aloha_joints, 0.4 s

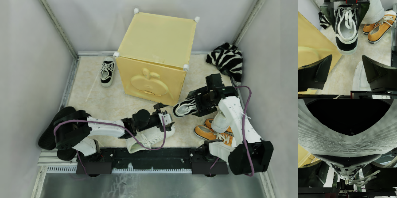R joints 6 65 56 -62 -10 75, 225 -217 168, 31 21 -93, -87 -34 -36, 82. L joints -69 88 35 43 -3 22, 177 -99 165, 40 -90 -15, -87 -32 -38, 85. Camera -172 -5 945, 49 2 -87, 0 -100 -2
[-1.212, 1.532, 0.617, 0.751, -0.049, 0.382, 0.99, 0.099, 1.137, 0.984, -1.078, -0.170, 1.307, 0.95]

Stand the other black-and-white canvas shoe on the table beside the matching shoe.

[-1.206, 1.689, 0.756, 0.803, -0.041, 0.358, 1.00, 0.099, 1.137, 0.984, -1.078, -0.170, 1.307, 0.48]
